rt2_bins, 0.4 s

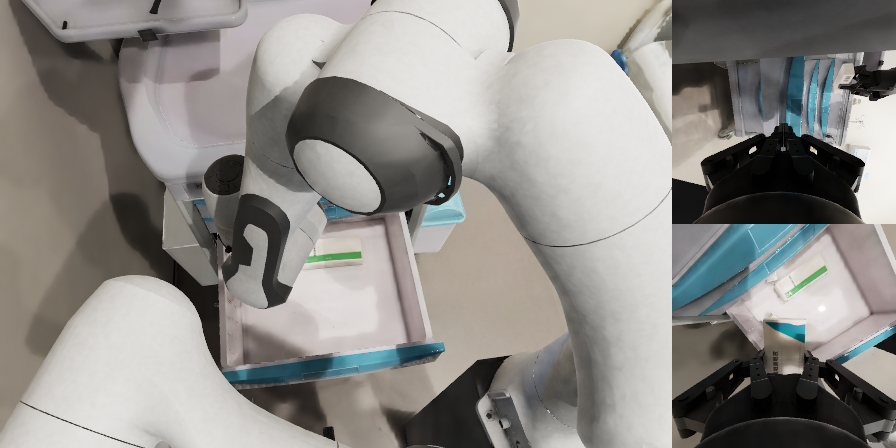R 329 158 -121, 3 2 -100, -59 -81 -3, 49. L 15 60 -301, 98 0 -19, 19 0 98, 1. Camera -70 58 769, 46 -6 -88, -13 -99 0

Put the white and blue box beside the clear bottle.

0 138 124 191 131 124 57 108 128 128 128 128 128 128 255
